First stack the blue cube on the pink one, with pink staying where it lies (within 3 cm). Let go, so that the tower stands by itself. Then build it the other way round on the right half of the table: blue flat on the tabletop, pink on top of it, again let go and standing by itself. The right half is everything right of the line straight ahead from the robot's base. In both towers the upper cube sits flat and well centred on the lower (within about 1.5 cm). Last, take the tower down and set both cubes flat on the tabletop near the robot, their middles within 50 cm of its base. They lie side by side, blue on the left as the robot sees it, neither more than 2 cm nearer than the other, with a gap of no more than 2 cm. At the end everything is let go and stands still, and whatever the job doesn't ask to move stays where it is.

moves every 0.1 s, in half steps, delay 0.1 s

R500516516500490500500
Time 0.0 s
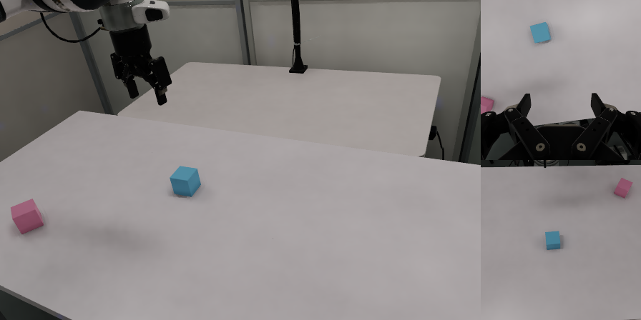C534 R437595453500600500581500441088e379549352

R501532532500480500500
R502556556500460500500
R504576576502444500500
R505586586502428500500
R507590586502420500500
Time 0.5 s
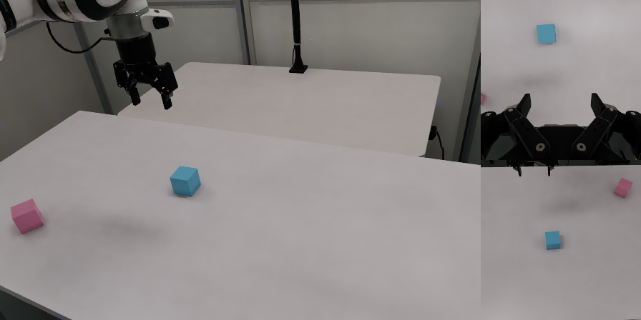C534 R437603460500600499591500458088e380551356

R506584582502414500500
R508578578502412500500
R507572574502412500500
R509568571504412500500
R513570567504412500500
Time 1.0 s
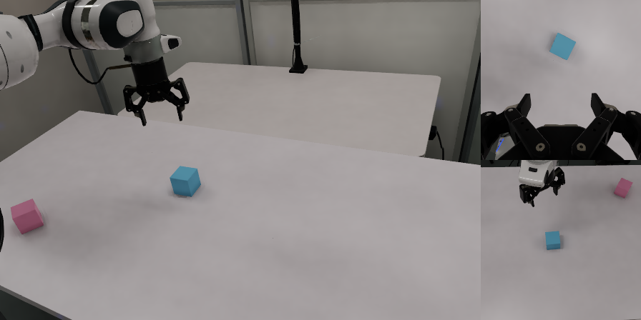C534 R436620472499600498600501510088e384556366

R515572565504412500500
R516576561504410500500
R516580559504410500500
R516588555504412498500
R515594553504412498500
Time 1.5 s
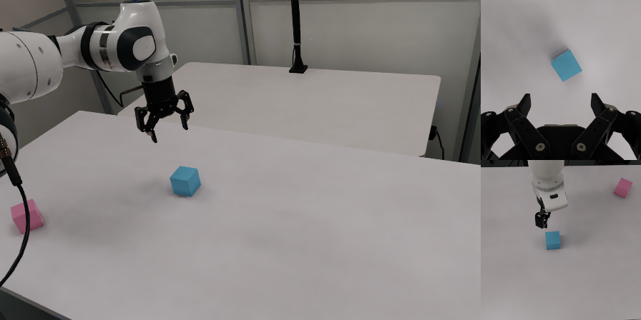C534 R436638482498600499576502565088e388562374

R515598545504420498500
R514600539502426498500
R513586527502442498500
R512572519504454498500
R509542511504472500500
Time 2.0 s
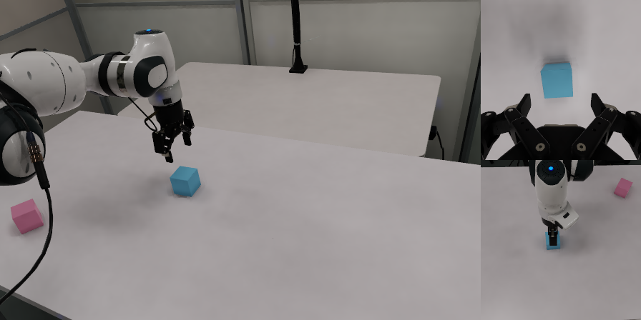C534 R437655488499600498544502590088e391568380

R507516507504484500500
R507500505504490498500
R507494505504494498500
R505494506504496498500
R504494504
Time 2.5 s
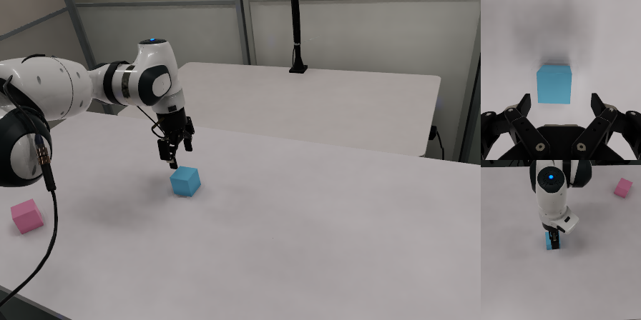C534 R438660488499600498536502593088e392569381

R504494502
R504496500
R502496498
R500498496
R498498496
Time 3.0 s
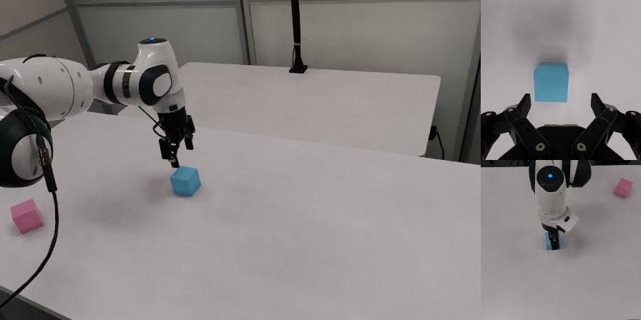C534 R439659489500600500535500594088e392569381

R498498496
R498498496
hold
hold
hold
hold
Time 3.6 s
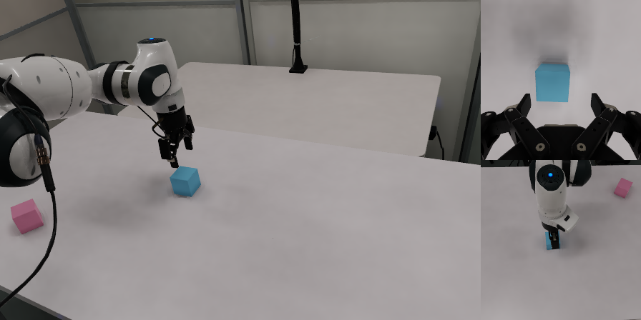C534 R438659489500600500535501594088e392569380

R499514488
R496526476
R495550472
R495568474
R496572482
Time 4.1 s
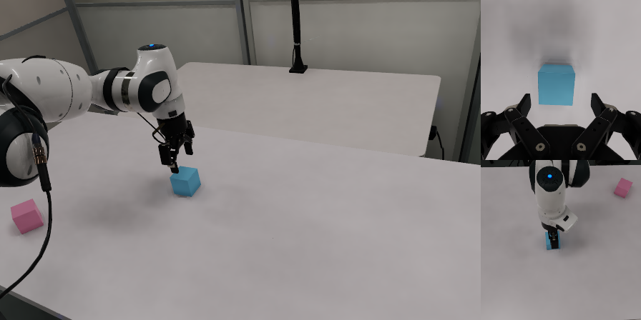C534 R438663486500600500535500594088e392568379

R499570490
R502556498
R504546504
R505532508500500500460
R507522507500500500460
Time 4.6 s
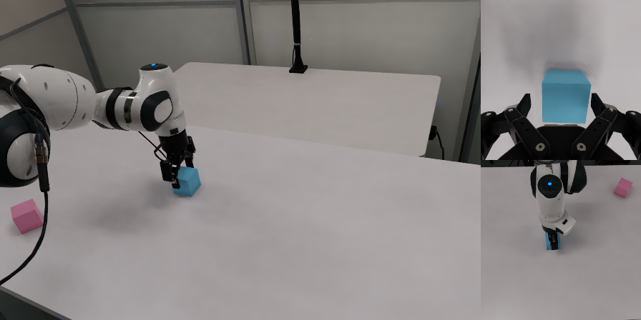C534 R437674484500600500535501594088e392568379

R507514509500500500460
R507512509500500500460
R507510509500500500460
R507510509500500500460
R507510509500500500460
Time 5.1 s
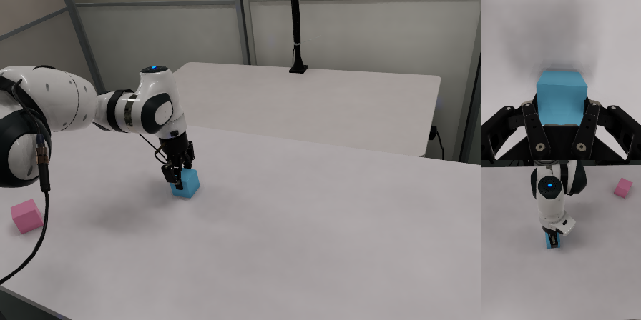C534 R437675484500600500535500594059e392568380

R507510509
R507510509
R507510507
R505508506
R504508504
R502510504
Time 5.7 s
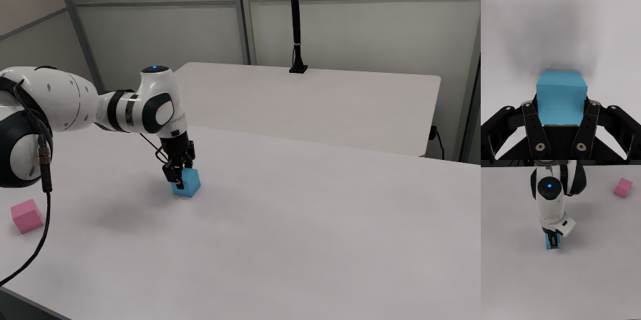C534 R437675484500600500535500594059e392568380

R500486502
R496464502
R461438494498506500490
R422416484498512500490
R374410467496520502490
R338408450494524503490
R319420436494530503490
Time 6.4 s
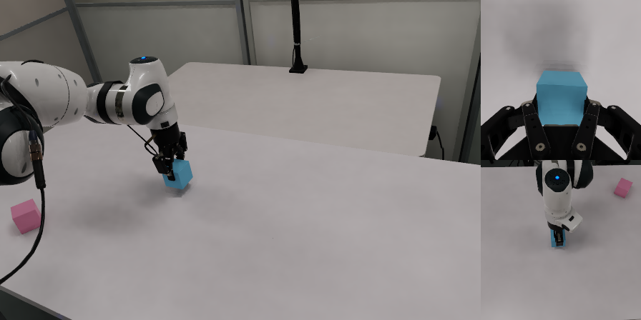C534 R429667487500600502539498592059e389566378

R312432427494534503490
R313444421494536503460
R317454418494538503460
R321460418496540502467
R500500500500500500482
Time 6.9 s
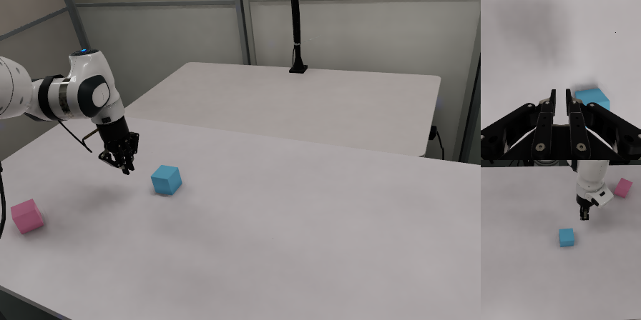C534 R393657481500600501556499583006e378556369

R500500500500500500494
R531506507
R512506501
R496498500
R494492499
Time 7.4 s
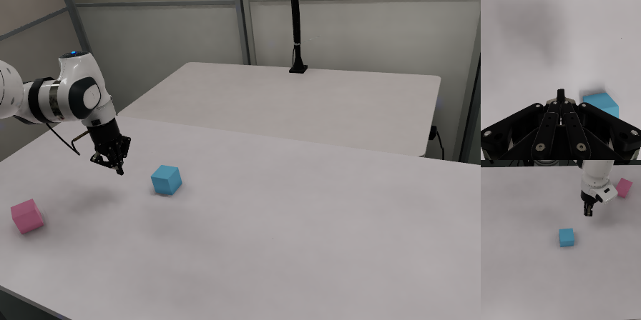C534 R394659481500600501556499583000e376555368

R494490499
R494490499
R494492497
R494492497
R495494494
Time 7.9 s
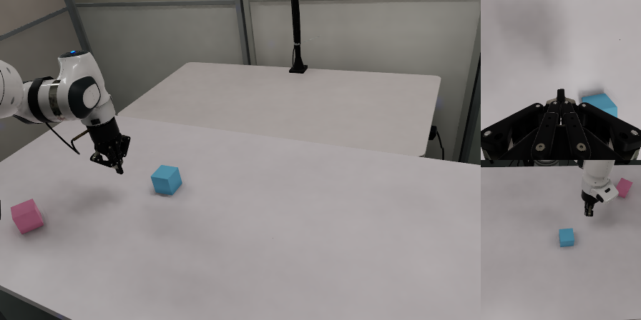C534 R393658482500600501556499583000e376555368

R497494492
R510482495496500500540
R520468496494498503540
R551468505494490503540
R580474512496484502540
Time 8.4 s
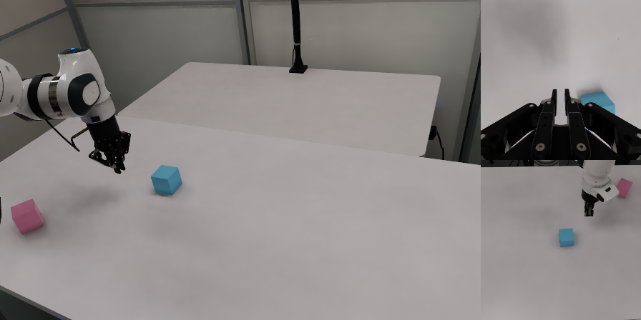C534 R395656482501600501555499583021e377556368

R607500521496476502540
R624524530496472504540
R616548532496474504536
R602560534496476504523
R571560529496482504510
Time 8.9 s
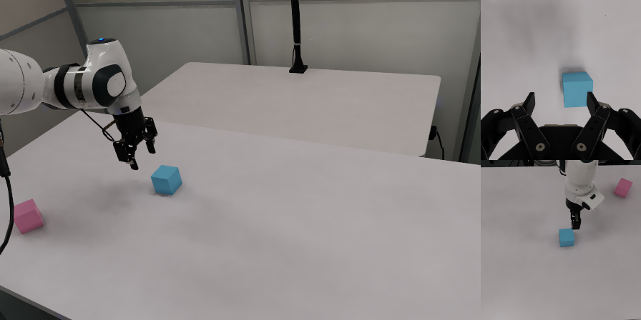C534 R414655484501600500543499590083e381559372

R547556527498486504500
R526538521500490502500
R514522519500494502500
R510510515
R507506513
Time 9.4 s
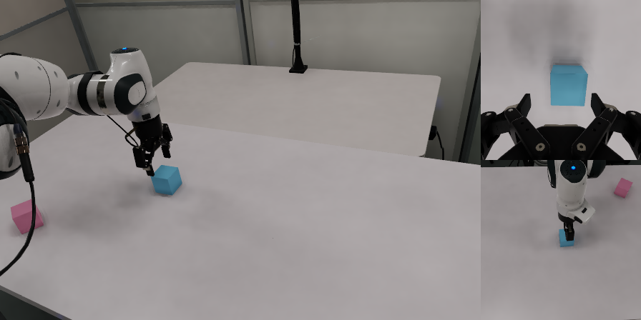C534 R421662487500600498537502593088e386564377

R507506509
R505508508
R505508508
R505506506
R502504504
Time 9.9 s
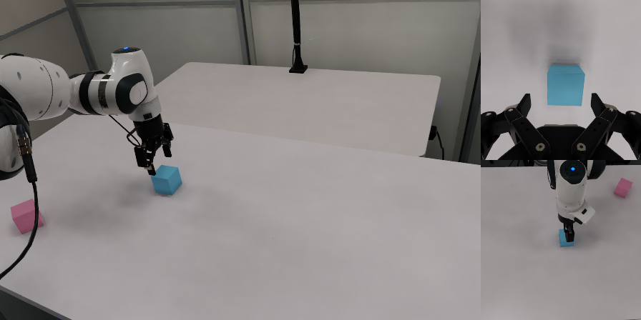C534 R422663488500600499536501593088e386565378

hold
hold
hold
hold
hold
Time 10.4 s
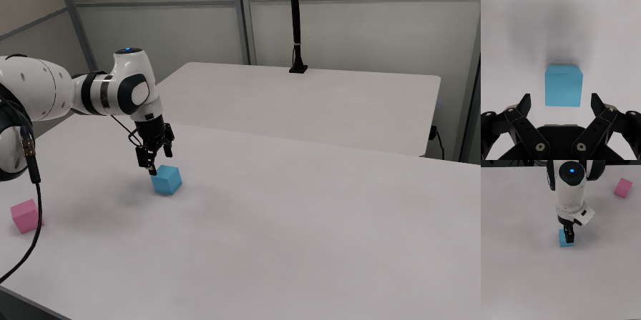C534 R422663488499600499536501593088e387565379

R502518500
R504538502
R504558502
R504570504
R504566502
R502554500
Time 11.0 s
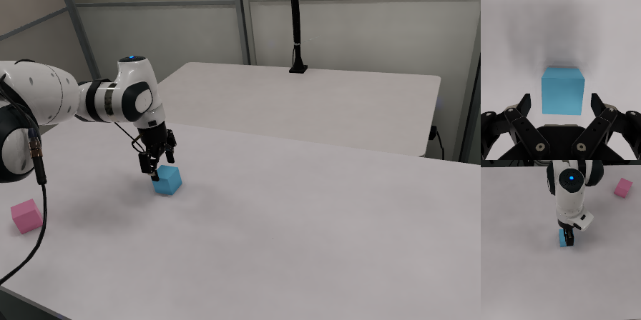C534 R422670489499600498536502593088e388567380

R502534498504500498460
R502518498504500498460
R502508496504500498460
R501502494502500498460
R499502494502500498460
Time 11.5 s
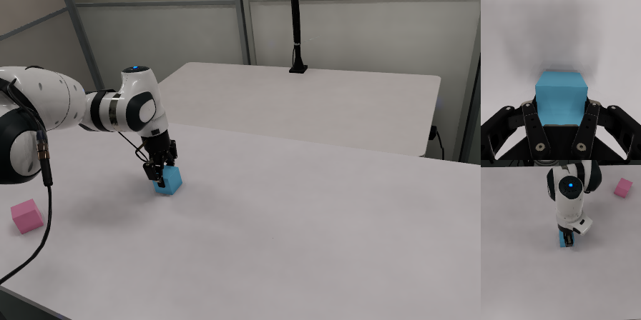C534 R422675489499600499536501593059e389569382

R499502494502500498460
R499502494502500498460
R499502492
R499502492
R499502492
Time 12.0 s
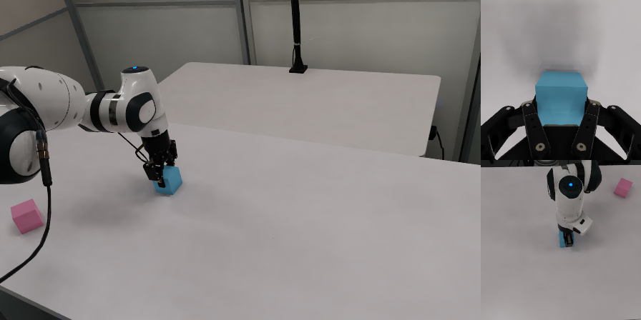C534 R423675490499600500536500593059e389569382

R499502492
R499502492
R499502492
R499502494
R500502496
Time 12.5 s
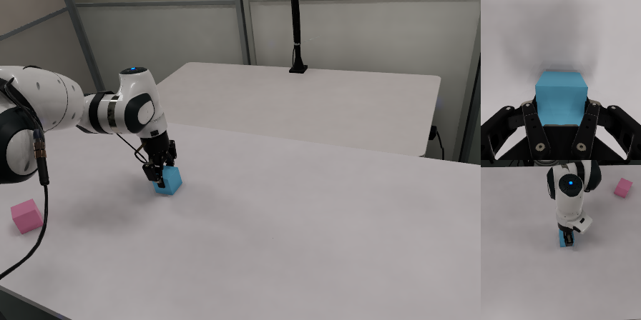C534 R422675489500600501535500594059e388568381

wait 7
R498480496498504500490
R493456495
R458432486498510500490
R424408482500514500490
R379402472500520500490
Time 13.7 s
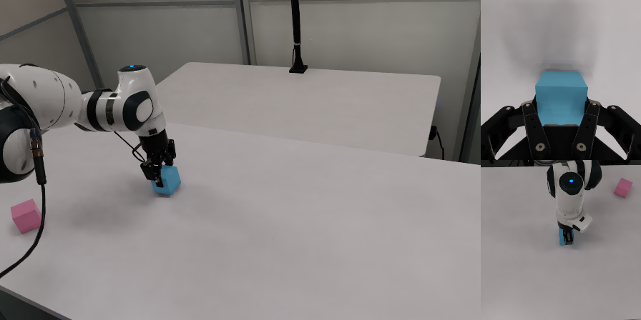C534 R421673488500600499538501592059e387566380

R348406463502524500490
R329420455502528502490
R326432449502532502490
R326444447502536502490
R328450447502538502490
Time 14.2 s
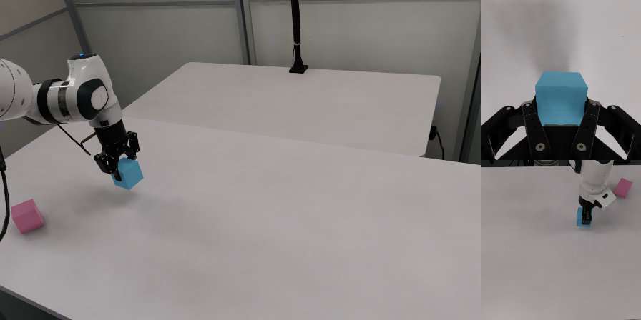C534 R394660482501600499553501585059e377557370

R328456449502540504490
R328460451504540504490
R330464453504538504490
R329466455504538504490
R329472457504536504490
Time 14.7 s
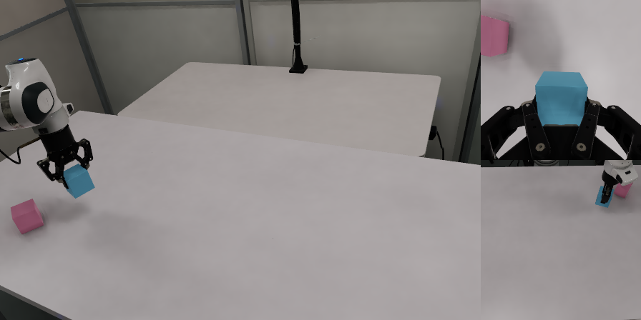C534 R362656472501600498572501570059e368551361

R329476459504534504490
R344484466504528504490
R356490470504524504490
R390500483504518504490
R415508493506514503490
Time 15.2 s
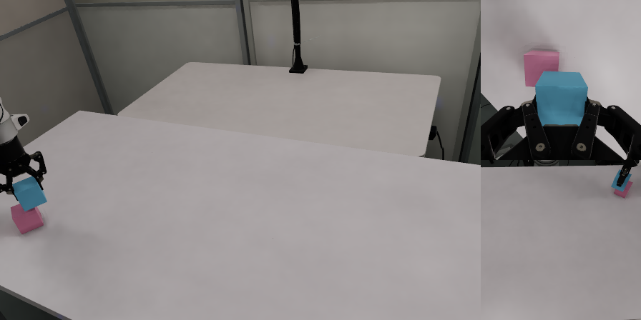C534 R333656463502600497583500555059e362549356

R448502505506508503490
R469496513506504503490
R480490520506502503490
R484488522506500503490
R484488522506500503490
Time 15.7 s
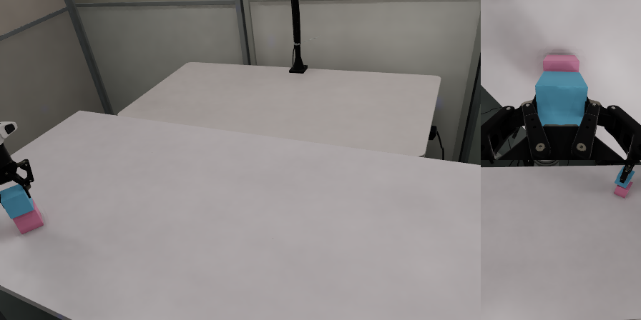C534 R327658460501600498586500552059e361549356

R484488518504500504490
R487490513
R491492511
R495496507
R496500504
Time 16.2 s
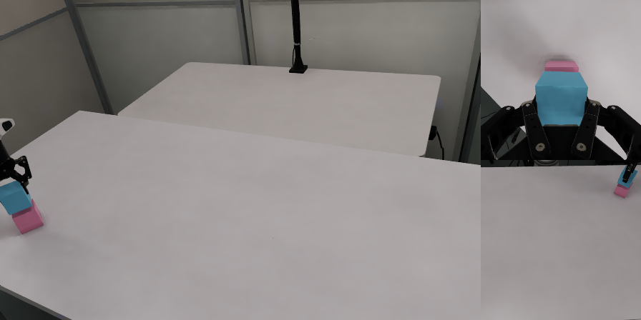C534 R325656462500600500586500552059e361549356

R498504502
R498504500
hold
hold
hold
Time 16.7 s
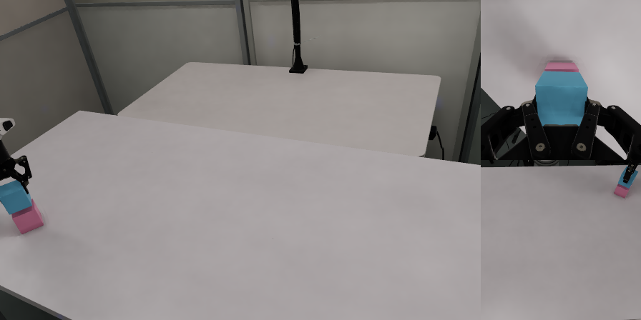C534 R325657463500600500586500552059e361550356

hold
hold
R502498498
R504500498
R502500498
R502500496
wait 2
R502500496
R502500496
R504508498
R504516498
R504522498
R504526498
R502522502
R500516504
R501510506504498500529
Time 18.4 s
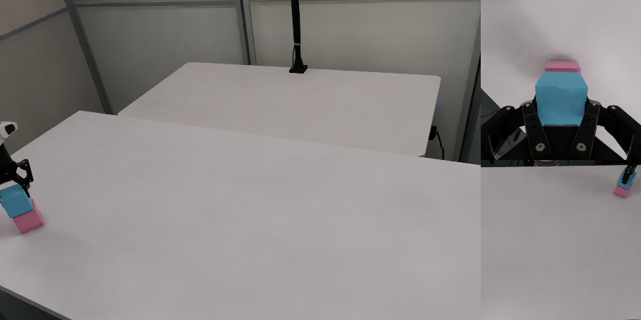C534 R325659462500600498586501551059e361550357

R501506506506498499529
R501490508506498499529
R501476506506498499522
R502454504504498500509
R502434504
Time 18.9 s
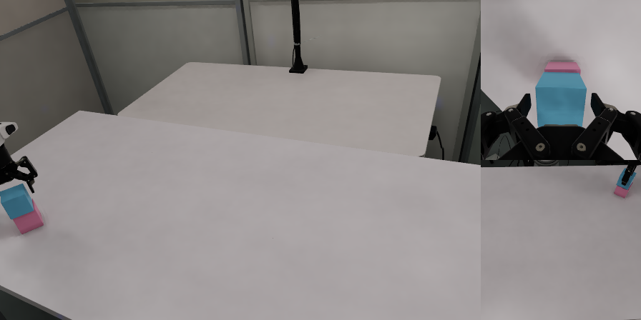C534 R325659462500600499586501551088e361550357

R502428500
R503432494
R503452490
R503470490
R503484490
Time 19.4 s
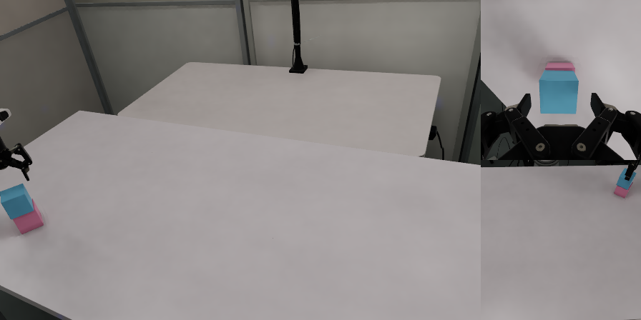C534 R325650464500600501586499551088e361549354

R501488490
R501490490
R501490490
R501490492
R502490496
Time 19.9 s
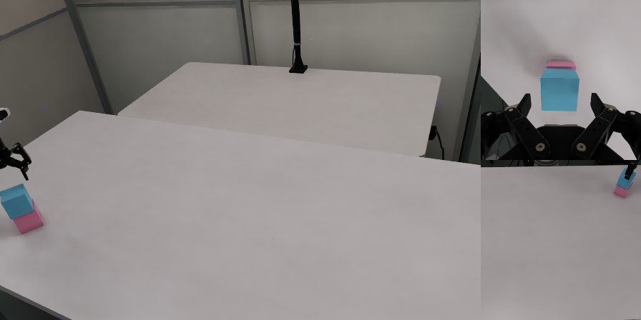C534 R325649463500600500586500552088e361549354

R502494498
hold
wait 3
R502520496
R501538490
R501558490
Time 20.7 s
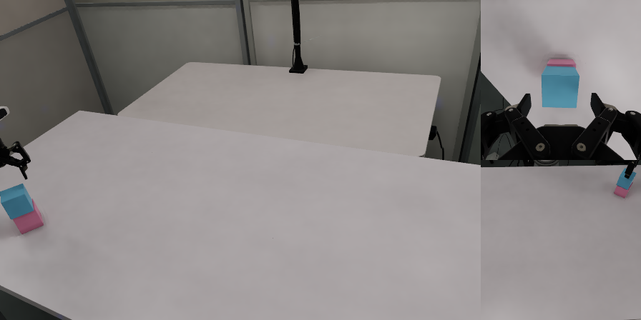C534 R325648462500600499585500552088e361548353

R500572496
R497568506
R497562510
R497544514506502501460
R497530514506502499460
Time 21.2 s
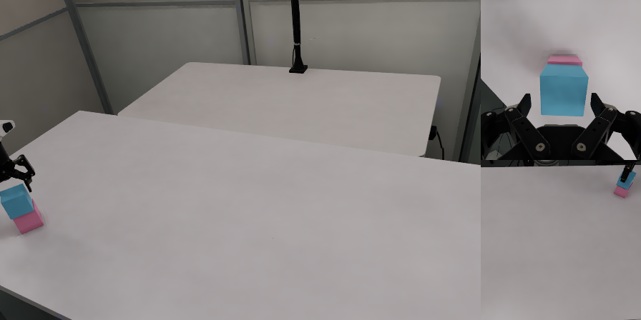C534 R325657460500600497585502552088e361549355

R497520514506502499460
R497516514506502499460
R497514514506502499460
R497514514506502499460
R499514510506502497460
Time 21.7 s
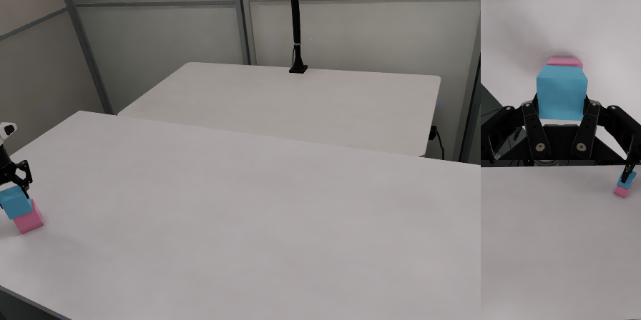C534 R325659460499600498585502552059e361549356

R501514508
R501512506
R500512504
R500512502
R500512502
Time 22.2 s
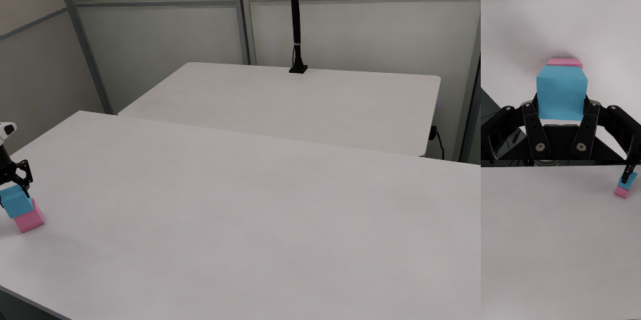C534 R325659461499600500586501552059e361549356

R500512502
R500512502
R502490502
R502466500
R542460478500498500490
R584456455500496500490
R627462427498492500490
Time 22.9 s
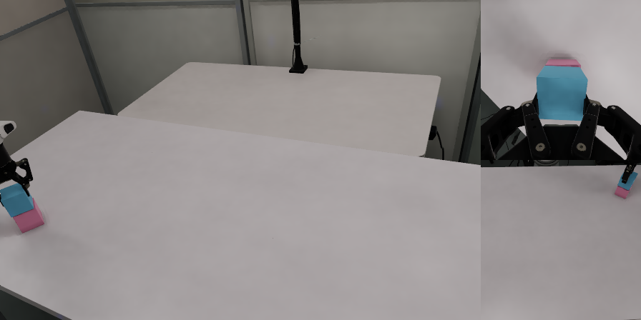C534 R327658462500600501586500552059e361549354

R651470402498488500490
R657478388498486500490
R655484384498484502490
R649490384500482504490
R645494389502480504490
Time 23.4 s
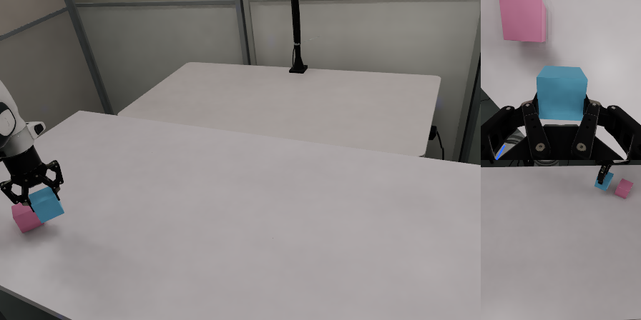C534 R355656449502600499582499557059e363545339

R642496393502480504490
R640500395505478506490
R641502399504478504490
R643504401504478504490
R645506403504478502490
